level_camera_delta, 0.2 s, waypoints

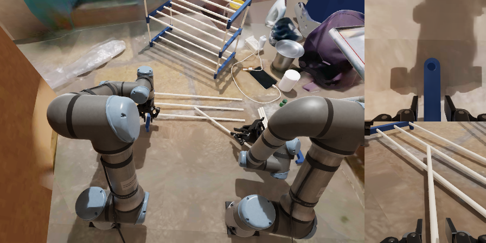R 294 949 527, -63 56 53, 65 0 76, 32. L -185 965 611, -6 96 -26, -100 -5 5, 36. Camera 1004, 1 85 53, 100 -1 0

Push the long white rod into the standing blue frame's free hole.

R500501500500500500501 L500500498500500500499
